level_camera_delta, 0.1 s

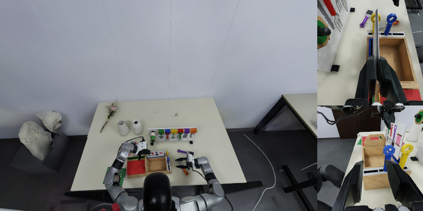R 89 945 306, -100 9 0, 0 3 100, 31. L -87 924 375, 81 59 6, 8 -1 -100, 4. Camera 1076, -2 76 65, 100 3 0

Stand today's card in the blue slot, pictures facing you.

R504503502502499491501 L498496504501498498496
